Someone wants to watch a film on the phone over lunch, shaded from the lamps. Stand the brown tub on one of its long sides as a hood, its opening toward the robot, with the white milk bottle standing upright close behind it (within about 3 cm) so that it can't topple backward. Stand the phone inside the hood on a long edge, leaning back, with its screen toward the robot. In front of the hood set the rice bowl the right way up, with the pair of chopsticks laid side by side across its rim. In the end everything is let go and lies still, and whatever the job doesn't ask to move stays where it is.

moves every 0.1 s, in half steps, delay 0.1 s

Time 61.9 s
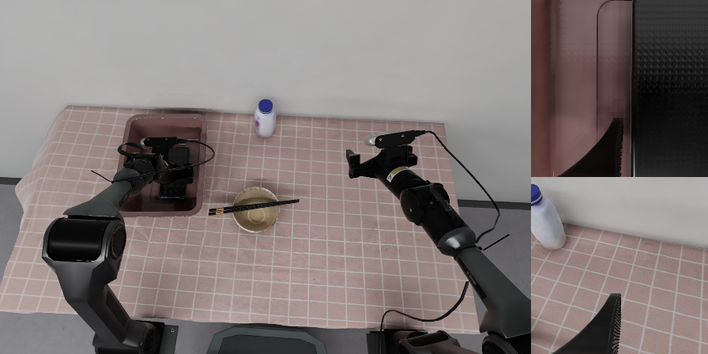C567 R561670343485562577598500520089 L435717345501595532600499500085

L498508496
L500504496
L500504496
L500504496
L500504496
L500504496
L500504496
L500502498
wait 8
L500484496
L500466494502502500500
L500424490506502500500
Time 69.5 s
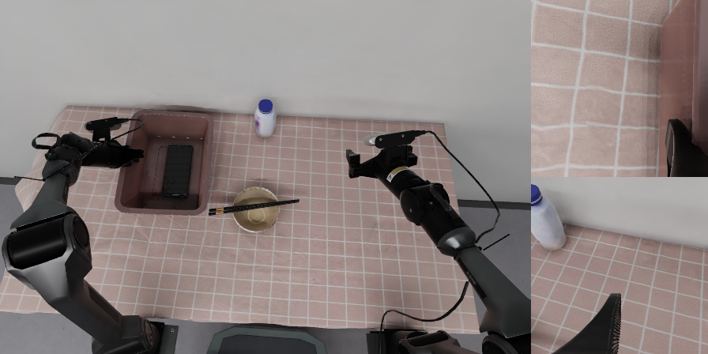C567 R561670343485562577598500520089 L412702352522590539597477499009

L500482492
L500484494
L500486494
L500484494
L498486494
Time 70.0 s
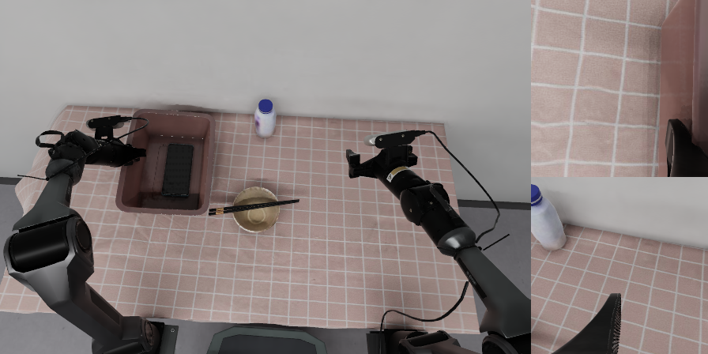C567 R561670343485562577598500520089 L412701352519590538598480499009

L498488496
L500490498
L500492500
L500494500
L500494500
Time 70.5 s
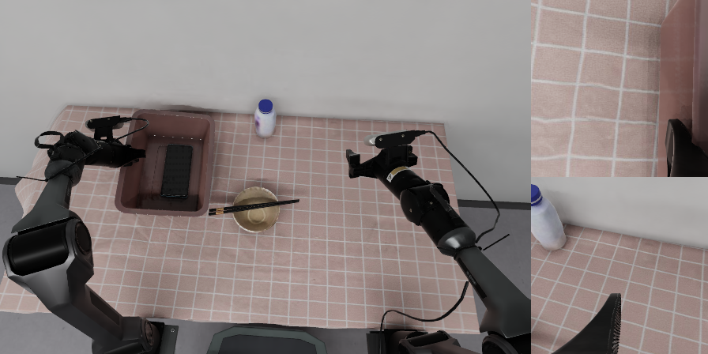C567 R561670343485562577598500520089 L412700351518591538598481499009

L500496502
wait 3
L506492504500506502491
L510484504500510506491
L516470507503522514491
L525458511503530522491
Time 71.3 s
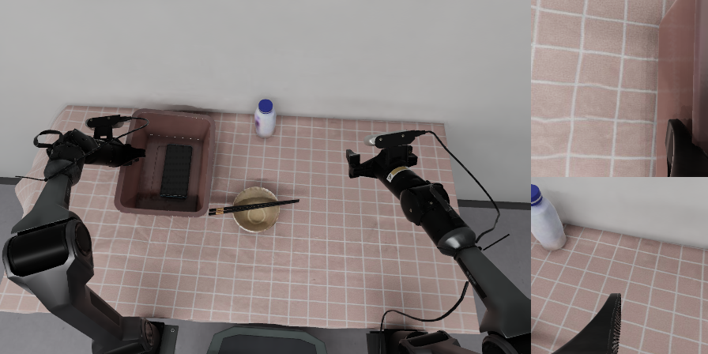C567 R561670343485562577598500520089 L413698351518591538598482496009

L533448516505538526491
L537442518505540528491
L539440522507542528491
L539436524509542528491
L549434526511542527491
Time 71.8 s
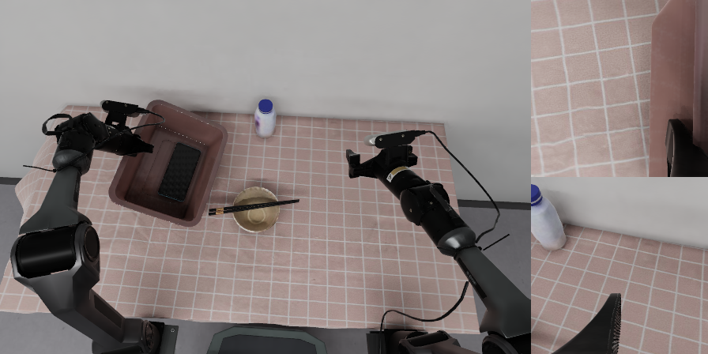C567 R561670343485562577598500520089 L420688355513592536595499470009

L561430525511540527491
L573426529513540525491
L584424530515538525491
L589424528517538523491
L593426528517538523491
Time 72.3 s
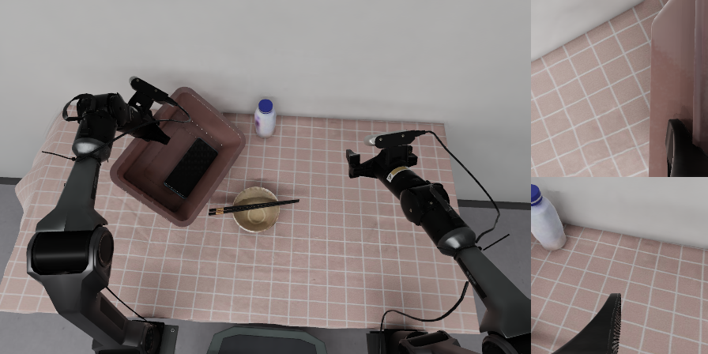C567 R561670343485562577598500520089 L435674360509591540582516446009

L593428526519538523491
L593432524519540523491
L591438522519540523491
L591440520521540521491
L585444516523536519491
